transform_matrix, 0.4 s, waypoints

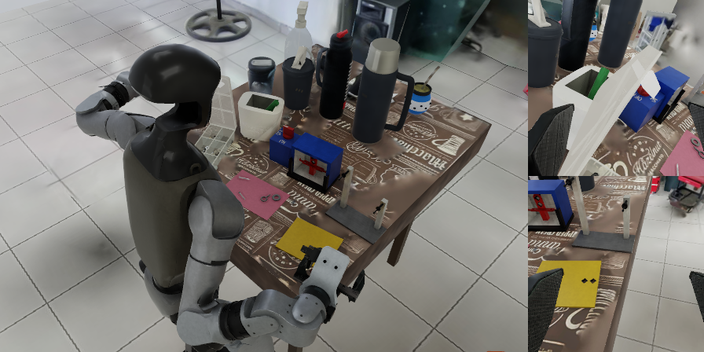R 162 -283 155, 90 35 -27, 35 -93 -6, 82. L 261 302 195, 81 -57 -14, -52 -80 29, 79. Camera -240 -574 864, 43 56 -71, 79 -61 0
right matrix: 0.272 0.350 0.896 0.162 0.037 -0.935 0.354 -0.283 0.962 -0.063 -0.267 0.155; gripper: 0.082
left matrix: 0.273 -0.520 0.809 0.261 0.162 -0.804 -0.572 0.302 0.948 0.287 -0.135 0.195; gripper: 0.079

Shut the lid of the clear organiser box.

right matrix: 0.272 0.351 0.896 0.162 0.038 -0.934 0.354 -0.282 0.962 -0.062 -0.267 0.155
left matrix: 0.281 -0.566 0.775 0.238 0.090 -0.788 -0.608 0.287 0.955 0.241 -0.171 0.196; gripper: 0.080
